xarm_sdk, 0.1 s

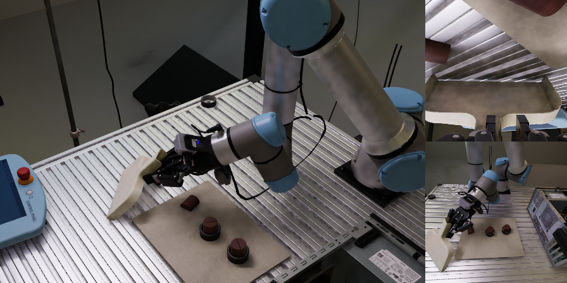R 502 -272 89, 67 -58 -46, 66 75 2, 20. Camera 931 535 891, -47 -63 -62, -80 60 0
arm.set_servo_cartesian([501.6, -272.2, 88.8, 177.4, 62.5, 136.0])
arm.set_gripper_position(206)

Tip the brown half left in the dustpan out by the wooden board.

arm.set_servo_cartesian([498.3, -276.4, 88.7, 177.5, 62.4, 136.2])
arm.set_gripper_position(1)
